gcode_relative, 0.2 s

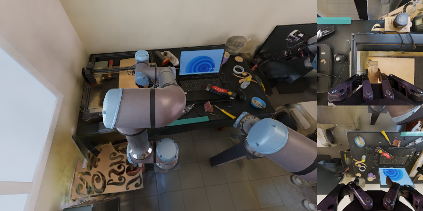R 370 -360 414, 48 1 -88, 1 100 2, 88. L 480 388 113, 0 0 -100, -1 100 0, 33. Camera -154 377 952, 50 -7 -87, -12 -99 1

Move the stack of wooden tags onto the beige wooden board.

T2 G91 G1 X0.0 Y1.1 Z-0.2 A0.0 B0.0 C0.0 S0.0
